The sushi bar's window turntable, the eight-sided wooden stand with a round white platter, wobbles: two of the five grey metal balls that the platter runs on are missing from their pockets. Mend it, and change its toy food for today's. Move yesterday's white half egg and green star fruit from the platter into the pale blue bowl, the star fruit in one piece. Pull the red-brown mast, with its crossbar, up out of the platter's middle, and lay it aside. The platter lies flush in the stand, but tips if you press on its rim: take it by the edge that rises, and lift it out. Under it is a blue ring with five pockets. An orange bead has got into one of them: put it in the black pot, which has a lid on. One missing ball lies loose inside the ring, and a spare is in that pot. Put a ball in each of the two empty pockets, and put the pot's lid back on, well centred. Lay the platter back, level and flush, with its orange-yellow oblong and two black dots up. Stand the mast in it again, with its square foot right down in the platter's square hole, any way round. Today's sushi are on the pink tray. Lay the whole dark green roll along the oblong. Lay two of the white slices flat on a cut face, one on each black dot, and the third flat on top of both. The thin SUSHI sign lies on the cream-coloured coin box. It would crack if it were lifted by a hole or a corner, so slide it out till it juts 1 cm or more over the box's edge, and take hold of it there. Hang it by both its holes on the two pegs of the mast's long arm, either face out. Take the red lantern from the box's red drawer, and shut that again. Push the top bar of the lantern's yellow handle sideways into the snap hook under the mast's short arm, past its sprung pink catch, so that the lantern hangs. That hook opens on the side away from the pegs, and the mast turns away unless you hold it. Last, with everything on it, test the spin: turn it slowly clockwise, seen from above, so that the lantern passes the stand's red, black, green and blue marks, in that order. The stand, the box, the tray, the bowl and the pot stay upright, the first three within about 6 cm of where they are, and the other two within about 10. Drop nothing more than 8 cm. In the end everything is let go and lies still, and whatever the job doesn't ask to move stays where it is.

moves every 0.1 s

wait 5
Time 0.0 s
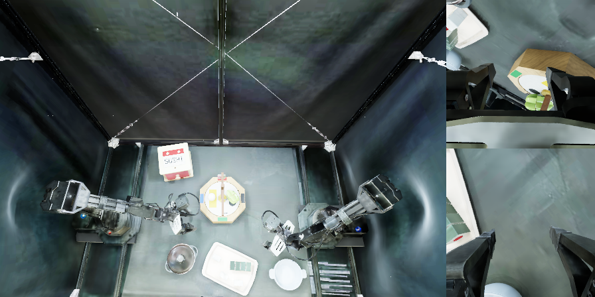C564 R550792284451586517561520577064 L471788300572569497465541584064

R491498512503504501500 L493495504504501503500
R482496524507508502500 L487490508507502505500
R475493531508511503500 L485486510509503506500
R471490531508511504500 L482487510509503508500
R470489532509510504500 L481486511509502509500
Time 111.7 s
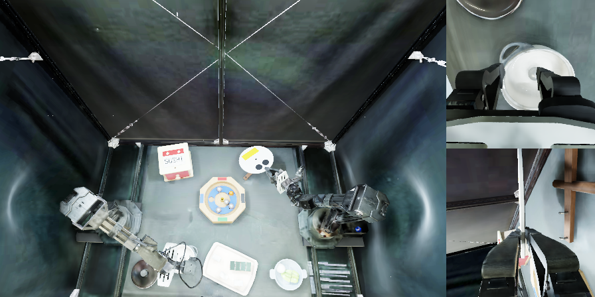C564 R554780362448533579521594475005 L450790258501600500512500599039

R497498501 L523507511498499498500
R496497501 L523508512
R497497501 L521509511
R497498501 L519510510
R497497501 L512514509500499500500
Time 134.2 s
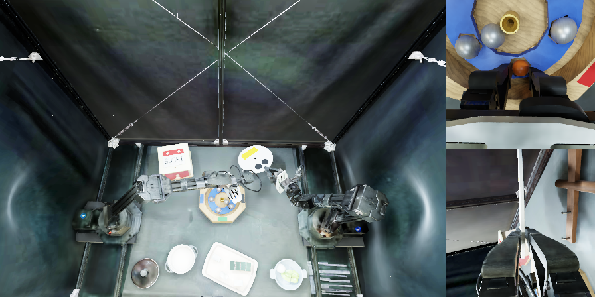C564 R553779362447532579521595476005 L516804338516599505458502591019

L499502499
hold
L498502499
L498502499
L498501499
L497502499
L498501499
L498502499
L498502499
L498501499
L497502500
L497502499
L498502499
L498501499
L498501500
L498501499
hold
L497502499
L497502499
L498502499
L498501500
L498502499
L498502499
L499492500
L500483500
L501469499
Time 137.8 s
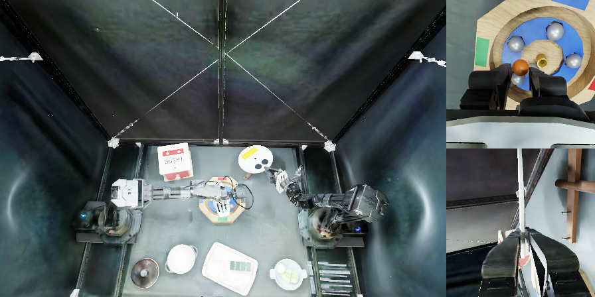C564 R553779362447532579521595476005 L501788319510600502476500597019

L478497468500509502500
L475498467500510503500
L480498472500509502500
L480499471500510502500
L477498468500510502500
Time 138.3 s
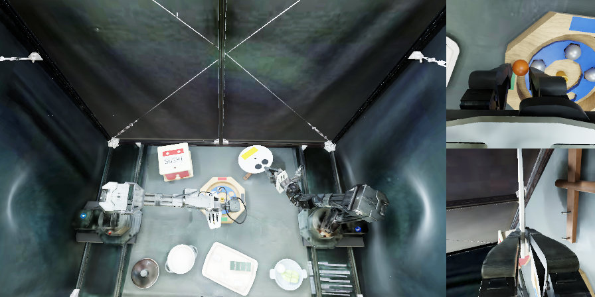C564 R553779362447532579521595476005 L493788307507600501488500599020

L477500470499510502500
L477499467499511502500
L474501466500512503500
L476502468500511502500
L475502466500513502500
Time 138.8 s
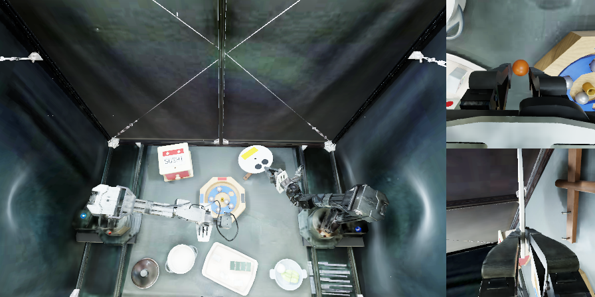C564 R553779362447532579521595476005 L483787295504600500504500600020

L474502466500513502500
L478502472500511502500
L477502470500512502500
L474503468500513502500
L480503476500510501500
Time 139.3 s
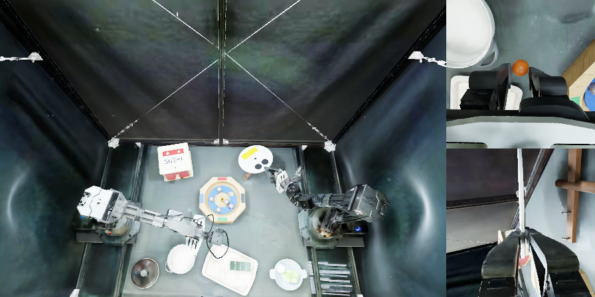C564 R553779362447532579521595476005 L474788283502600499521500598020

L479503474500511501500
L475505472501512502500
L470506466501515503500
L478505474500512502500
L479506476500512502500
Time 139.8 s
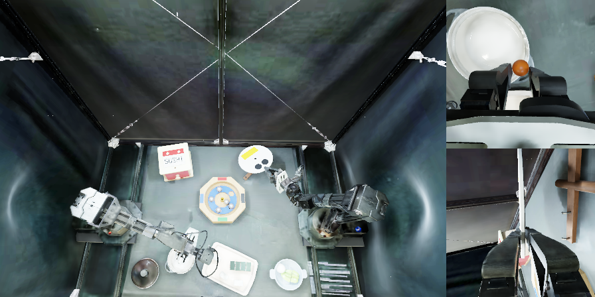C564 R553779362447532579521595476005 L466788272501600499537500593020

L476508474501513502500
L477508475501512502500
L479516478501511503500
L482523484501508503500
L487532492501505503500
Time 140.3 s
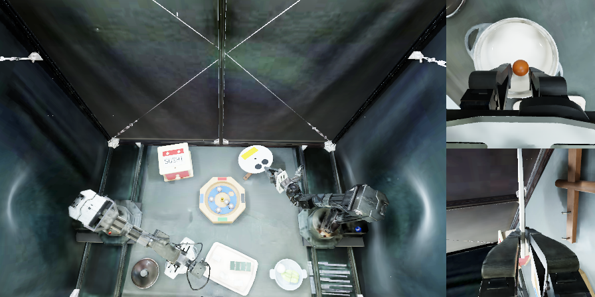C564 R553779362447532579521595476005 L460793263500600499549500587020

L489534495501504503500
L492530499501502503500
L492526500502501503500
L492523500502501502500
L491521500
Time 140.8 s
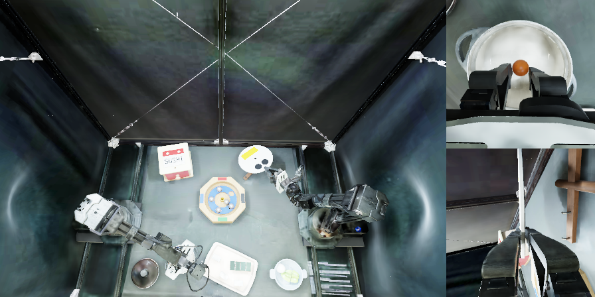C564 R553779362447532579521595476005 L460802263500600500551500586020

L492519500
L492517500501501503500
L492516500501501503500
L492514500
L492512501
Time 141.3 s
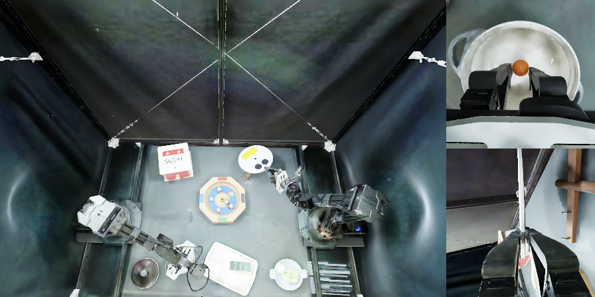C564 R553779362447532579521595476005 L460805263500600500551500586020

L491510501501501503500
L492508501501501503500
L491508501501500503500
L492507501502501502514
L492507501502501502512
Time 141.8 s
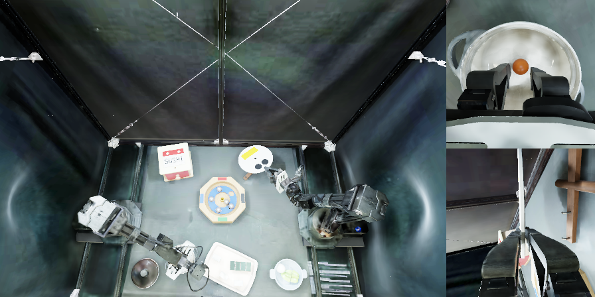C564 R553779362447532579521595476005 L459806263500600500551500586027

L492507500501501503507
L492507500
L492508501501500503500
L493507501
L495505501
L496504501501500501500
L495504501
L496504500
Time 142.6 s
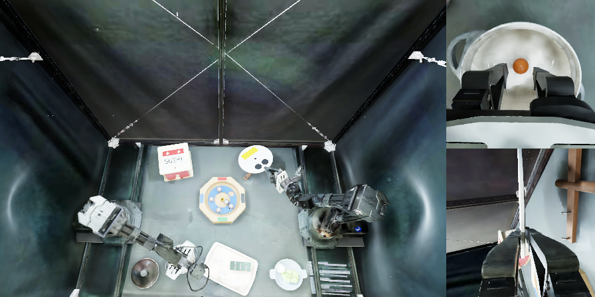C564 R553779362447532579521595476005 L459806263500600500551500586030

L495505501
L495505500
L495504501
L495504501
L495504501
L495504501
L495505501
L495504501
L495504500
L496503500
L496504500
L496504500
L497503501
L497503501
L497503500
L496503500
L496503500
L496504500
L496503500
L496503500
L497503501
L496503500
L497503501
L497481498
L498459497500500500500
L493452494499502499518
L485456492498504498518
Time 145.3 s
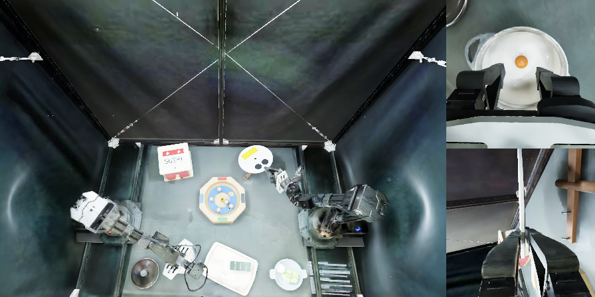C564 R553779362447532579521595476005 L457795263499600500551500586042

L473474488498507497510
L465489485497509495500
L463499486497509496500
L463501487496510495500
L462502487496511495500
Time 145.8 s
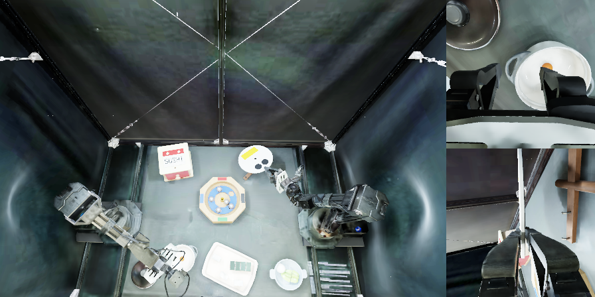C564 R553779362447532579521595476005 L443790258506600495562500578047

L465503489496509496500
L464505489496510497500
L464507490496511496500
L468507490497511497500
L472510492499509499500
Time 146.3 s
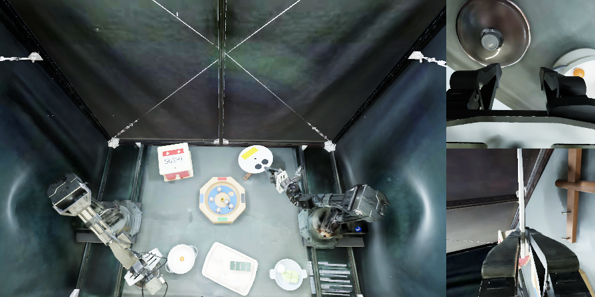C564 R553779362447532579521595476005 L429791253511599487573500568047

L477512494500508500500
L480513496501507500500
L482512496501506501500
L485510497501505501500
L487509498501504501500
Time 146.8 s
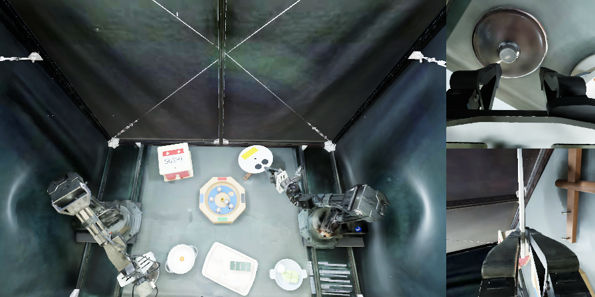C564 R553779362447532579521595476005 L422795251511598486579500561047

L489508499501504501500
L490508499501503501500
L490508499501503501500
L493505499
L497503499
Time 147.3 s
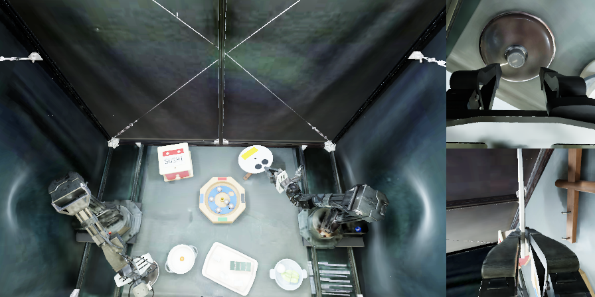C564 R553779362447532579521595476005 L420796250510598485581500558047

L499503499
L498503499
L498503499
L498503499
L499503499
L499503499
L499503499
L499503499
L498503499
L499502499
L499500498
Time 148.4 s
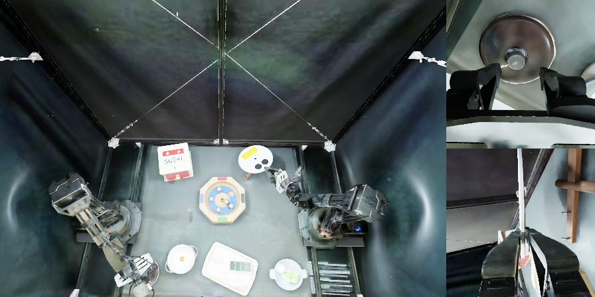C564 R553779362447532579521595476005 L419797250510599486581500558047

hold
L499500498
hold
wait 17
L500509502
L501516502
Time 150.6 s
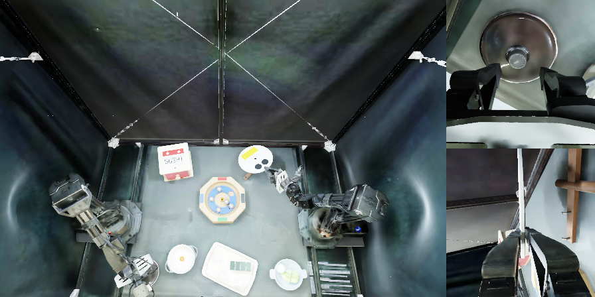C564 R553779362447532579521595476005 L420798249510598486582500558047

L499516505
L498516506
L498515506
L497512506
L497511506
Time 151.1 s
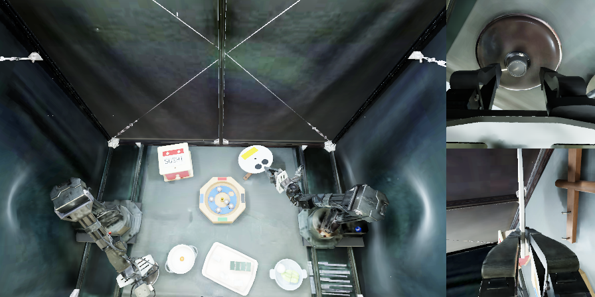C564 R553779362447532579521595476005 L420803249510598485582500558047

L498512506
L497513506
L498511506
L498507505
L497505506
